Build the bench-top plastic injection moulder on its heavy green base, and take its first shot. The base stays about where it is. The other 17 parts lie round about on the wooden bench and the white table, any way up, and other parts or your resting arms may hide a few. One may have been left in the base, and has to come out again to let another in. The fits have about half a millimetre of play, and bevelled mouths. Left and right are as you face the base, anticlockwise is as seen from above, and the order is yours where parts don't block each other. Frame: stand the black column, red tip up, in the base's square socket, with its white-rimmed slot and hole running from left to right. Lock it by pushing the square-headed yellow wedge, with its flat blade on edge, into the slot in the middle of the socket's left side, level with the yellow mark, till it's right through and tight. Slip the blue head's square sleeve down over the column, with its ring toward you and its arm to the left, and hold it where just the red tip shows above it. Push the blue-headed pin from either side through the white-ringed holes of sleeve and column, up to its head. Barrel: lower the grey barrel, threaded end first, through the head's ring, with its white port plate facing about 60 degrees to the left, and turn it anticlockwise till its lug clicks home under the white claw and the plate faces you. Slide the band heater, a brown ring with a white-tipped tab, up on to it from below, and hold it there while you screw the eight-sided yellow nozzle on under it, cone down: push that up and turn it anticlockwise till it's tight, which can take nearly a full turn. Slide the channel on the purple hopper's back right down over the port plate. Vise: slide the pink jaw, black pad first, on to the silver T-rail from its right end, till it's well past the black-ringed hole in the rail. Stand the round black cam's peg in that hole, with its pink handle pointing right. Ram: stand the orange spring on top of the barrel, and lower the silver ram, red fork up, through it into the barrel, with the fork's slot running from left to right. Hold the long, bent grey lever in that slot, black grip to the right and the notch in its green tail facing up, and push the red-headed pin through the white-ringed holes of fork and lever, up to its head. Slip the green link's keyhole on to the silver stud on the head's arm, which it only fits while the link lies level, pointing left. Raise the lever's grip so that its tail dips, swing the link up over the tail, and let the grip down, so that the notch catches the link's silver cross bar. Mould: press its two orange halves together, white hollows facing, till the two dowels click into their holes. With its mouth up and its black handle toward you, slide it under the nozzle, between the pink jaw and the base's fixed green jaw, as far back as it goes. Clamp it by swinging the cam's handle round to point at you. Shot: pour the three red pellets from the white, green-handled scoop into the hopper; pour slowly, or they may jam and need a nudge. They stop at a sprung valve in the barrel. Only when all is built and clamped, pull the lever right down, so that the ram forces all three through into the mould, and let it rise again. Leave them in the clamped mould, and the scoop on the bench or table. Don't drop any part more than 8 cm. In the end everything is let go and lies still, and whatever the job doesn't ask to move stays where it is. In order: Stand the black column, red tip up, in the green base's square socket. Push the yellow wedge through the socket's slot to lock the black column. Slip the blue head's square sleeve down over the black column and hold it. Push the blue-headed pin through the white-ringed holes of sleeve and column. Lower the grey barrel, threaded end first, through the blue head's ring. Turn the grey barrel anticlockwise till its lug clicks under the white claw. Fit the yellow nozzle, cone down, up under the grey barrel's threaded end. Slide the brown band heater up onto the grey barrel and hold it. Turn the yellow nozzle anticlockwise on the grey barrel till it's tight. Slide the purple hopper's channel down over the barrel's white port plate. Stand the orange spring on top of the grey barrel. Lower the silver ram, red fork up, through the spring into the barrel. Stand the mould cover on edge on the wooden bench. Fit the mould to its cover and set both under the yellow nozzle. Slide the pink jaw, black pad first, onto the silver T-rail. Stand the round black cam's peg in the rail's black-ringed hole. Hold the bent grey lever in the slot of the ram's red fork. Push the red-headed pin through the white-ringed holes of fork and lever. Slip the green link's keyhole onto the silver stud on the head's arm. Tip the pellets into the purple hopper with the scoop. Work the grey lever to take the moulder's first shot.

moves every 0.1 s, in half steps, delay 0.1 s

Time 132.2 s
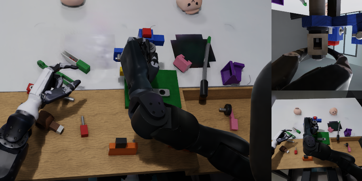C557 R529656379558524578420498560031e578670317 L482675368596502526474484595033e438677269

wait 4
R502502500500484500490
R504504500500470498490
R512502503500464498490
R516502505500462498490
R518502507500464498490e598470533
R518502507500464498490e602456537
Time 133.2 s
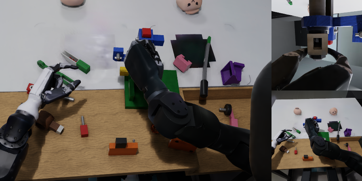C557 R529656379536524590407498538031e591670319 L482675368596502526474484595033e438677269

R515498511502462496490
R515498511502464496490
R516500509502464496490
R516502507500464496490e583444518
R516502507500464496490e579438518
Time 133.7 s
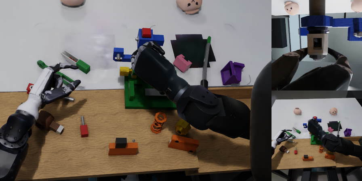C557 R529656379504523597400499504031e610662324 L482675368596502526474484595033e438677269

R516498509502464496490
R514496509502480498490
R508502504500492498490
hold
hold
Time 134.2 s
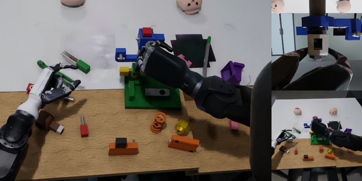C557 R530656380486523596401499486032e621654326 L482675368596502526474484595033e438677269

hold
R496502498
hold
hold
R500502500500500498530
R500502500500500498530
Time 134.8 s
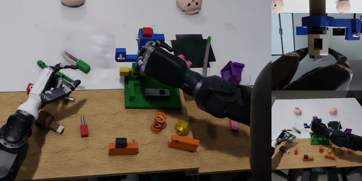C557 R530656380485523596401499485032e621654326 L482675368596502526474484595033e438677269

R500502500500500500521
R502496500500502502506
hold
hold
hold
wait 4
